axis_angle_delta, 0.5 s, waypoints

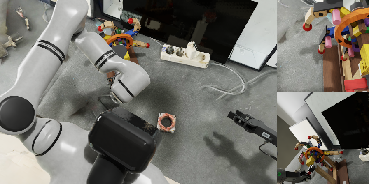R 340 -201 289, 23 90 -38, 60 -43 -67, 43. L 306 198 180, 33 37 -87, 74 -67 0, 15. Camera 2 -65 1013, 32 19 -93, 51 -86 0

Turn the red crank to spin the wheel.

right position: 0.0 0.0 0.0; rotation: -0.48 0.73 -0.48 0.1; gripper: 4.3
left position: 0.3 -0.2 3.2; rotation: 0.23 -0.94 0.24 0.4; gripper: 1.1
